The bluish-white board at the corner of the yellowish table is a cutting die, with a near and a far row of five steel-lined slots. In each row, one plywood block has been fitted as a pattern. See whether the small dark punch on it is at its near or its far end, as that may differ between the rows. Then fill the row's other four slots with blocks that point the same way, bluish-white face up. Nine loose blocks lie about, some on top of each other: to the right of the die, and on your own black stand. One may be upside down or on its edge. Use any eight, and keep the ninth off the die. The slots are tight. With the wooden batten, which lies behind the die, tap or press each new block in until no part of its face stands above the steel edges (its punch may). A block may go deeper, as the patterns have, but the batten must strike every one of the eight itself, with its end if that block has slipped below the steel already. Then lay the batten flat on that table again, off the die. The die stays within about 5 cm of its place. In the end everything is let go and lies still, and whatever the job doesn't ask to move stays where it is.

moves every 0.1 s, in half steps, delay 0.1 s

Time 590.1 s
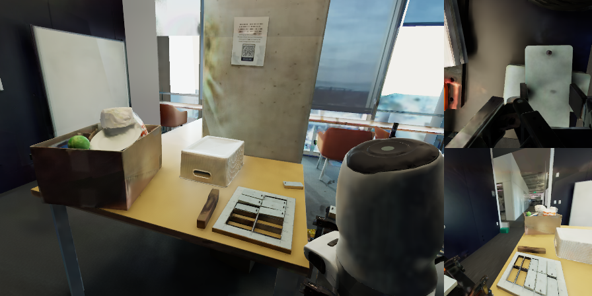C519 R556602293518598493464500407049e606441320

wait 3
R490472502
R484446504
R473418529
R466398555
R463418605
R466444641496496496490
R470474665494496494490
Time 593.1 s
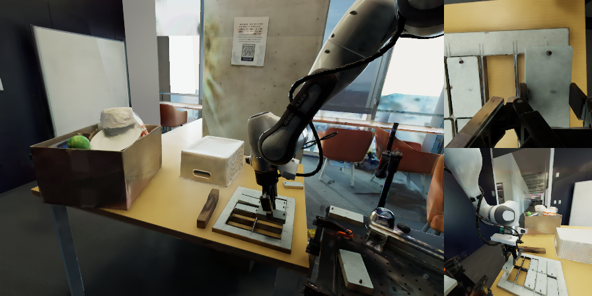C519 R549616412522597492462501407049e595464365

R504588516498492498490
R504568516498492498490
R506552514498492498490
R506534514498494498490
R508526514498494498490
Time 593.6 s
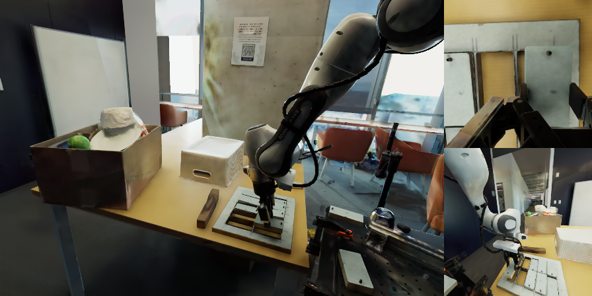C519 R548625413522597492463500407049e592471368

R508524512498494498490
R510524510498494498490
R510524508498494498490
R508518506
R502510504
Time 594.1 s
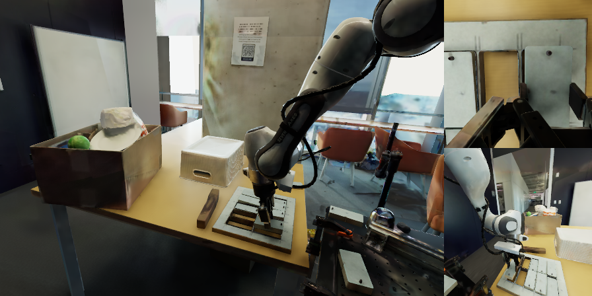C519 R549627414523597492465500406049e591473369

hold
hold
R500494500
R500496498
R502496496
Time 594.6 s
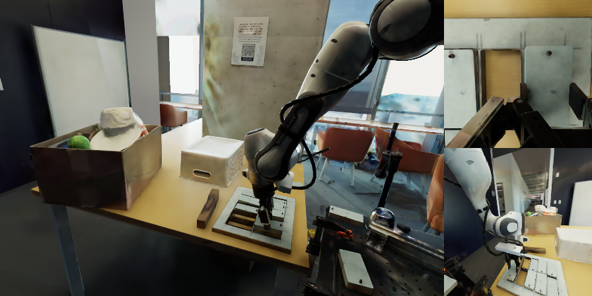C519 R549628415523597492466500406049e590474370

R502496496
R502496496
R502496496
R502496496
R502496496
R500502496
R500508496
R500510496
R500512496
R498512496
R498512496
R498510498
R498510498
R498510498
R498510498
R498508500
R498506502
R498502502
R498500504
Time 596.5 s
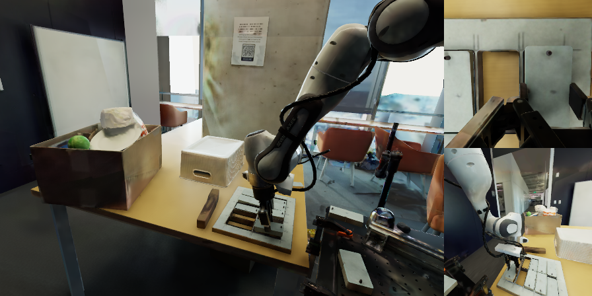C519 R549630414523597491466500406049e590475370

R498498504
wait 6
R500502498
R500504498
R498506500
R498508500
R496508502
R494510502
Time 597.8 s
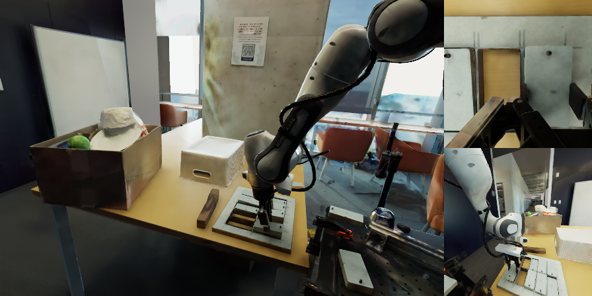C519 R549630415523597492466500406049e590476370

R496510502
R496510502
R500510500500500502490
R500510500502500504490
R500512500502500508490
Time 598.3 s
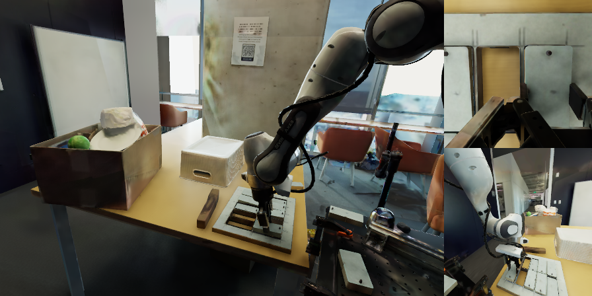C519 R548631415523597491466500406049e590477371

R502512500504500510490
R500510498504500510490
R500506498502500506490
hold
hold
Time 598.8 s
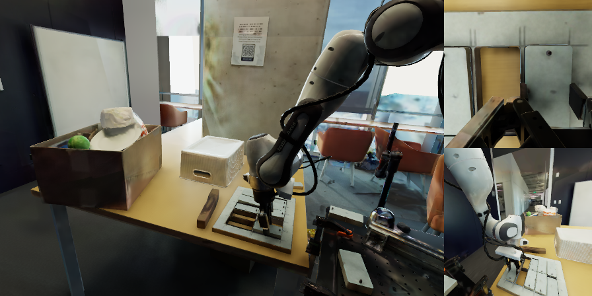C519 R548633415520598492465500406049e590477371

hold
R500500498502498504514
R500500498502498502513
R500498498500498502513
R502498498500498500508
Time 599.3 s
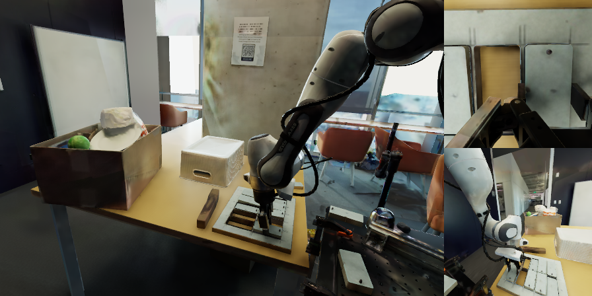C519 R548633415518598493465500406061e590477371

R504498496
R506498496
R506498498
R504496498
R502496500
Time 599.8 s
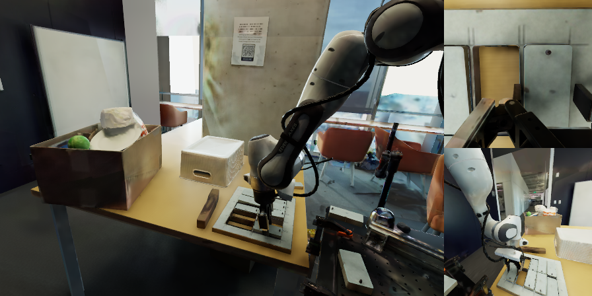C519 R548634415518598493466500406061e590477371

R502496500
R502496500
R502468500
R502440500
R499406478500510500500
R497382456500518500500
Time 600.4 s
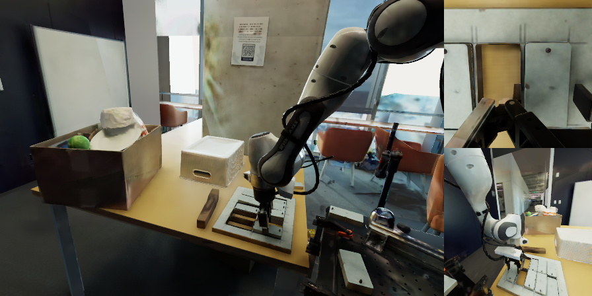C519 R548630415517598494466500406061e591474370

R490372410502538502500
R483372372504554504500
R480376343504566504506
R481378333504570506506
R483382333506572506508
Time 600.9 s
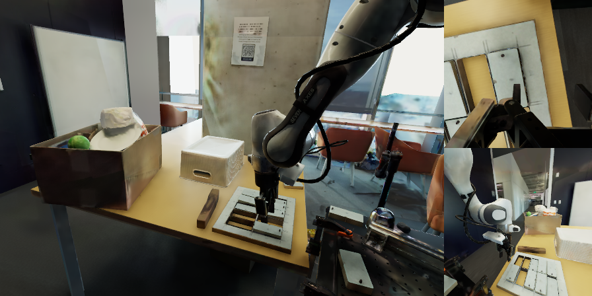C519 R542608397512599493443501418068e598456356

R486384340508574508500
R490392340508574508505
R494398336510576510500
R503410332510576508500
R509420328510578508500
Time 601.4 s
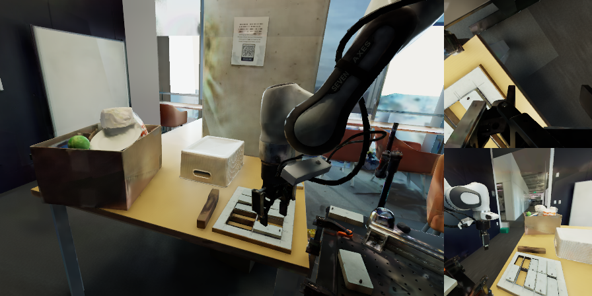C519 R539591370506600494417502445073e608442338

R519434324512578506500
R527446325512578504500
R535460325514576504500
R539470329514574502500
R543478331516572502500
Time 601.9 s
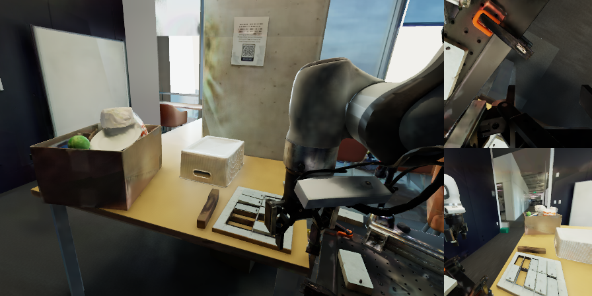C519 R544582333503600499400503491073e624435323

R543482333514572502500
R540482335514572502500
R540482335514572502500
R536500357514564500500
R531520377512558500500
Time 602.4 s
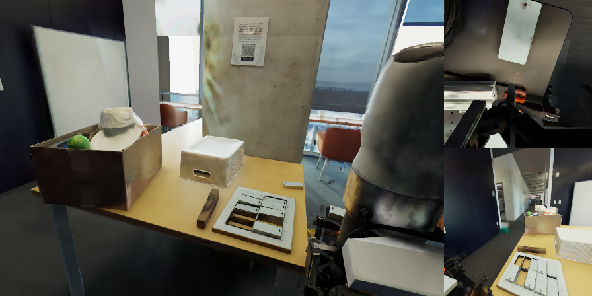C519 R552580301503600506405501531073e630433315

R518542424508540498500
R507558458504526498500
R495550478498516498500
R486536484496512498500
R484520486496510498500
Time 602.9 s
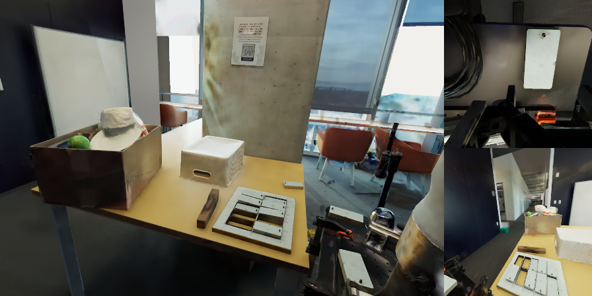C519 R557587293504599511410499543073e627434313

R478506485496508500500
R476500483498508502500
R474498483498508502500
R480500485498506502500
R488502490
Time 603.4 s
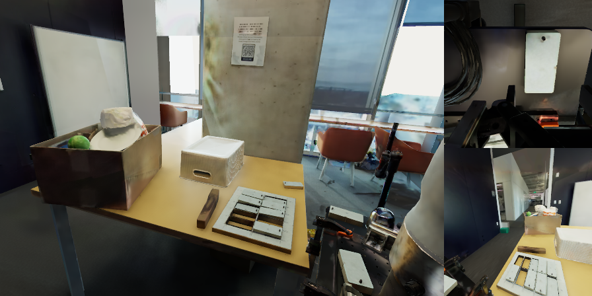C519 R556588292505599510411500546073e624435314

R494504494
hold
hold
hold
hold
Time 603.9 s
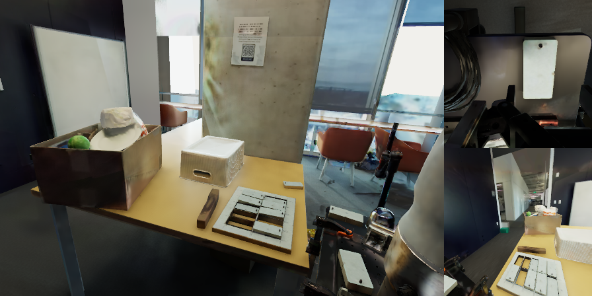C519 R555589291505599509412500548073e621435314

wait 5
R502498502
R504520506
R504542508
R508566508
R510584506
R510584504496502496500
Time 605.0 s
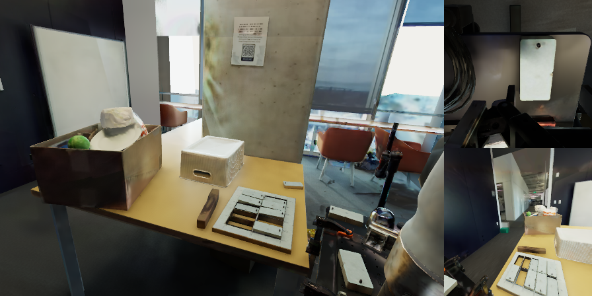C519 R554592293503599511411497546073e618436315

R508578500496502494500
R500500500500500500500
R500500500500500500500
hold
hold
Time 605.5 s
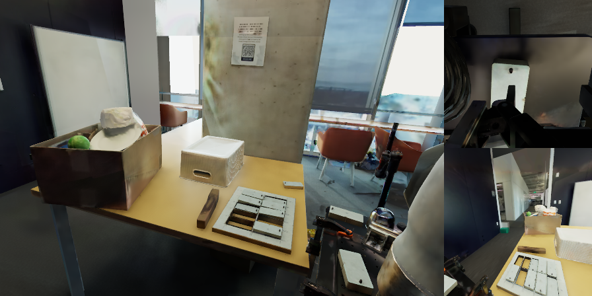C519 R554596293502600509412497547073e612438318

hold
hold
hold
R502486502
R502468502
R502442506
